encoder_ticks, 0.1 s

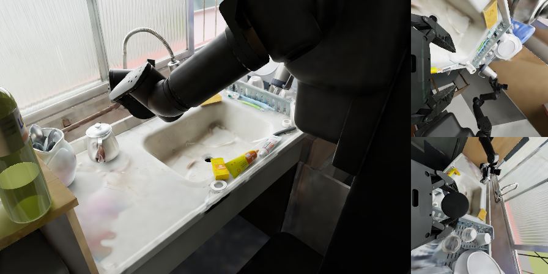R joints 35 -35 -50 -129 -40 65 55, 309 -372 347, 55 58 -60, 42 -81 -41, 66. L joints -50 24 -55 -60 40 40 -86, 396 -6 293, -43 -88 -20, -64 14 75, 95. Camera -278 683 817, 57 -58 -58, -71 -70 0
2444,1653,1482,576,1590,2791,2676,66,1482,2324,1417,1370,2504,2500,1068,95

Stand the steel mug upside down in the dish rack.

2482,1658,1441,553,1642,2803,2622,25,1477,2327,1408,1371,2504,2501,1071,94
